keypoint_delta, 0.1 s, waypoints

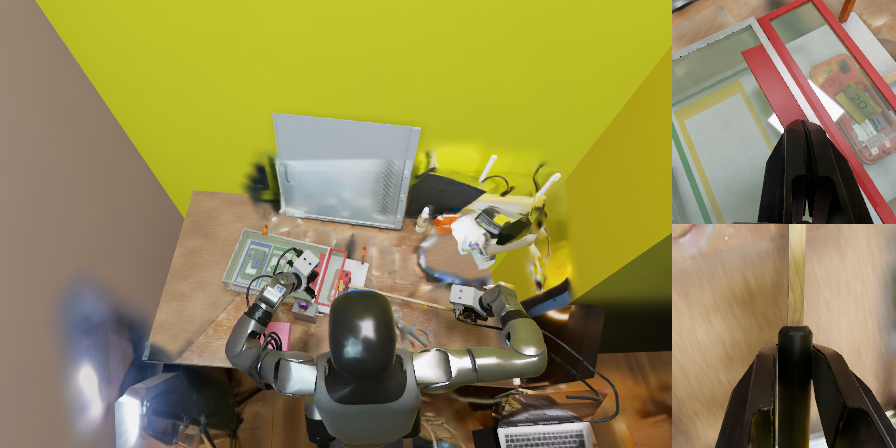R 332 1094 343, -27 96 7, 29 1 96, 18. L -84 1079 457, 50 71 49, 71 -1 -70, 0. Camera 1156, -2 87 50, 100 2 0

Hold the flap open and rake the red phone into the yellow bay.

R482507505498497519488497484 L500501500497504497498504497
